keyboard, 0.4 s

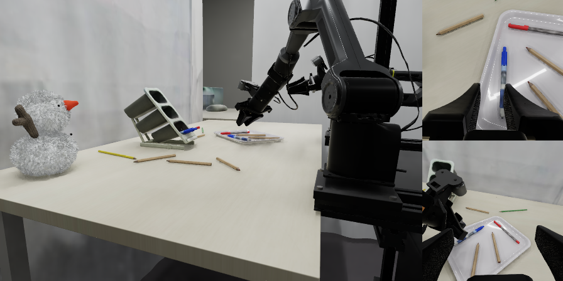R 299 -16 1011, -94 22 28, 25 -15 96, 100. L 118 104 963, -46 74 49, 79 10 60, 30. Camera 181, 0 18 98, 100 0 0

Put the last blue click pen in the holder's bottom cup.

L> d8 f6 w3 e2 j1
